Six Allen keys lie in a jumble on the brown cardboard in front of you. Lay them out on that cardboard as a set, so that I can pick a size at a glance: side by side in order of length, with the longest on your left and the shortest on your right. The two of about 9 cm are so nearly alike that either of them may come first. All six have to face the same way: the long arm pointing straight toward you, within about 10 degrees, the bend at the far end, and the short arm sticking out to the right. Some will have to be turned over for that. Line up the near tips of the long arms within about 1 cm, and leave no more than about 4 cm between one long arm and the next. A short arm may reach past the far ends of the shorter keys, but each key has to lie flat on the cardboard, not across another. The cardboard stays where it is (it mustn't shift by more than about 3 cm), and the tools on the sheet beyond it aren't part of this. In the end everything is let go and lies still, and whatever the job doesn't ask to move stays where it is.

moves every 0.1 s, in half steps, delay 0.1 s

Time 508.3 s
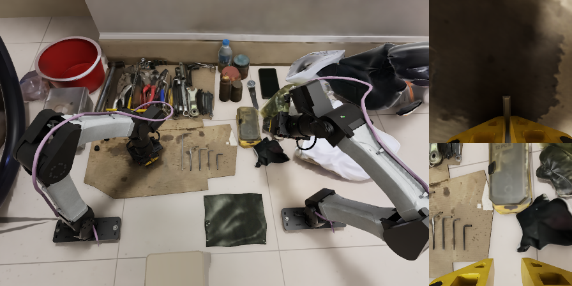C561 R549660354474585546596529501018 L446718351500600497581502558004

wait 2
L503490503504502499500
L504480507507500496500
L510450514518502489507
L516422522527504484500
L531420523527524486500
L540438518523544492500
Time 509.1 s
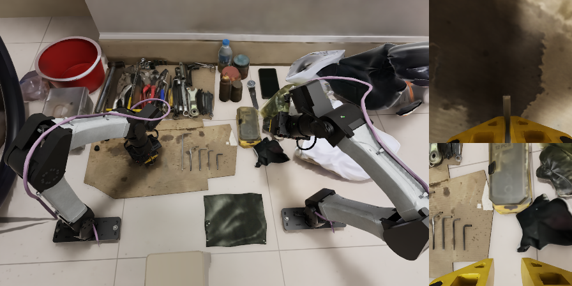C561 R549660354474585546596529501018 L447711353506600506582492557004

L556466509515576502500
L571478503512600507500
L582482503511616511500
L581490501510624514500
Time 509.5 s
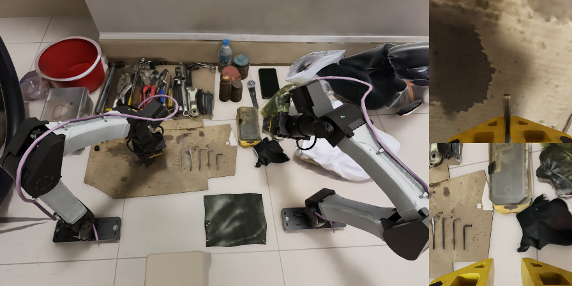C561 R549660354474585546596529501018 L456708353508599510598491519004

L578490497511628516500
L576488498510632514500
L578488497510632514500
L578488497510634514500
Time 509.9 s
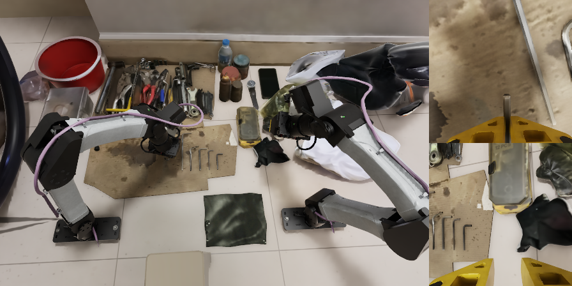C561 R549660354474585546596529501018 L468708352507599509591498459004

L579490495510634514500
L579490493510634514500
L578490491510634514500
L578490491509634512500
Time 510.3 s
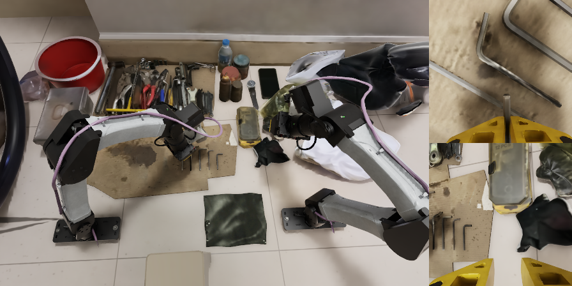C561 R549660354474585546596529501018 L479709350506599510549506413004

L578490491508636512500
L578490491508636512500
L578490489508636512500
L575490486508636512500
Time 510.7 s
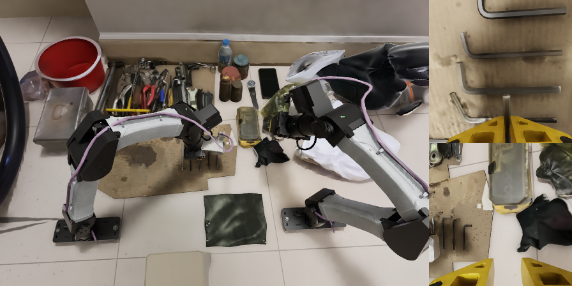C561 R549660354474585546596529501018 L490709350507599511487512402004

L574492484506636513500
L574492484505636511500
L574494482505636511500
L571496479504636514500
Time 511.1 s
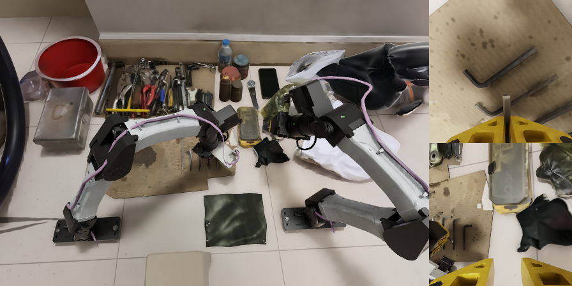C561 R549660354474585546596529501018 L502709351509599511430514430004

L566498476504628514500
L558500476502620514500
L532512473498590515500
L514520475494564514500
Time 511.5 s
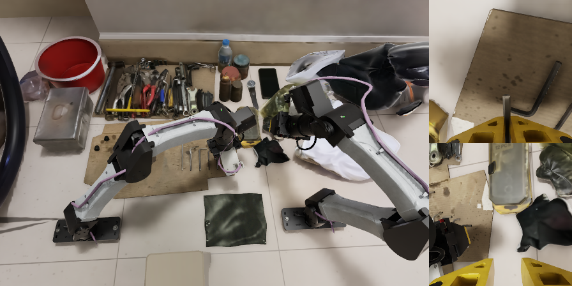C561 R549660354474585546596529501018 L513709352510599510403512478004

L495532474490540515500
L492538477489524513500
L494538479489514511500
L497534480490510509500
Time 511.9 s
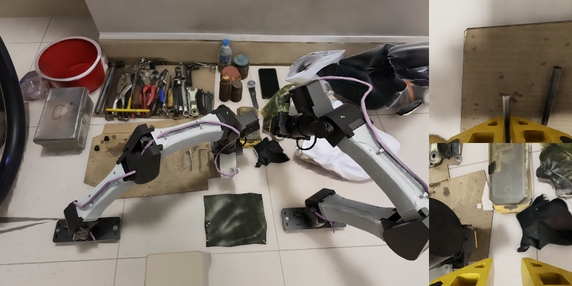C561 R549660354474585546596529501018 L511715351504600507400505492004

L499524482491508506500
L502512483493506504500
L504502482494506502500
L504500484494504502500
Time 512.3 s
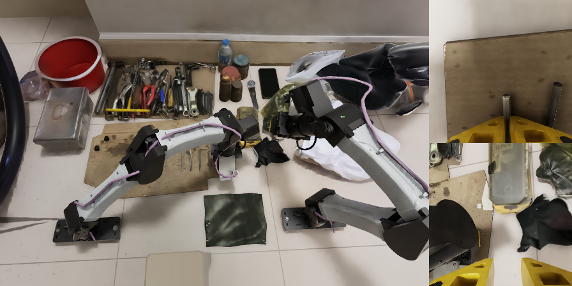C561 R549660354474585546596529501018 L510718350502600505400502493004

L504500484494504502500
L504500484494504502500
L504500484494504502500
L504500484494504502500
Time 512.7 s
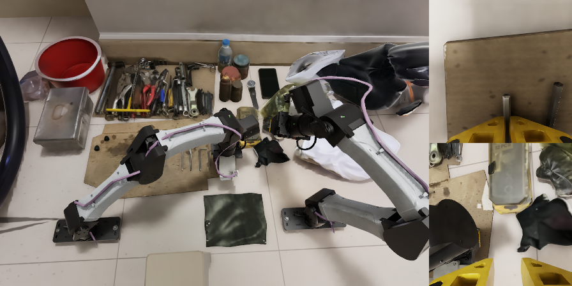C561 R549660354474585546596529501018 L510718350501600505400501493004

L502500485496504499500
L503500489
L500500494
L501498496
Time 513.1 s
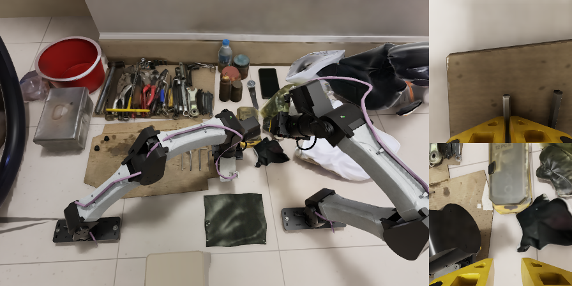C561 R549660354474585546596529501018 L511718349501600504400501495004

hold
hold
hold
hold
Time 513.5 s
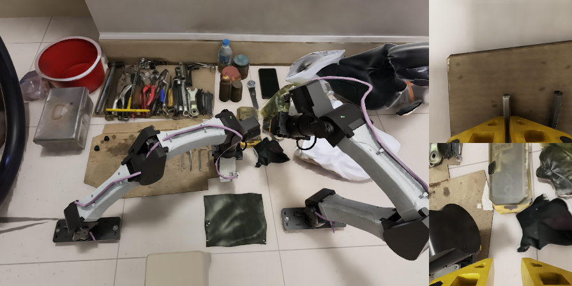C561 R549660354474585546596529501018 L511718349501600504400501495004

hold
hold
R500500500500500500507 L499498498498500501514
R500500500500500500507 L499498498498500501514
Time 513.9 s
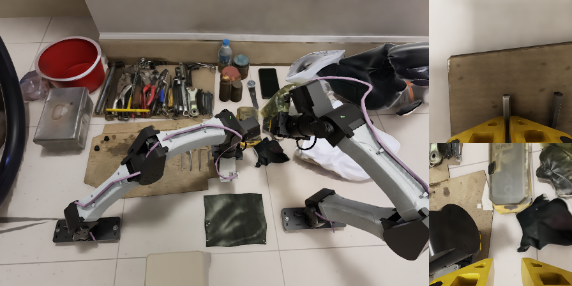C561 R549660354474585546596529501021 L510718348501600503400501495008

L500498500500500500509
L499498504
L500498506
L500498506
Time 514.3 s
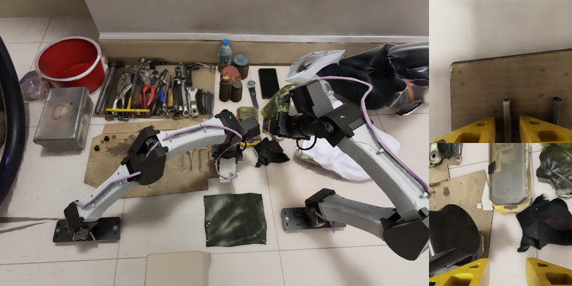C561 R549660354474585546596529501024 L511718347502600501400502495016

R500500500500500500522 L502488508504500499500
R500500500500500500522 L502478508505500496500
R500500500500500500540 L507448511510498491500
R500500500500500500531 L512418513512496484500
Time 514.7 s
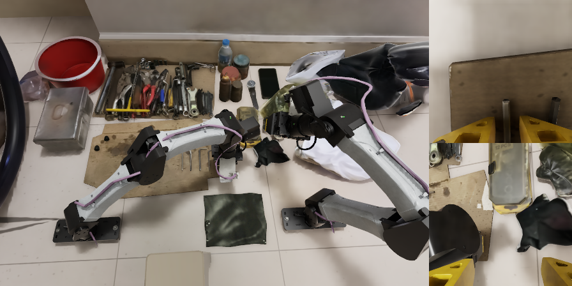C561 R549660354474585546596529501060 L511718347502600501400502495016

R500500500500500500535 L504402515511476480511
R500500500500500500520 L494398516509458481511
R500500500500500500510 L476406519505426482524
L468416519499402482518
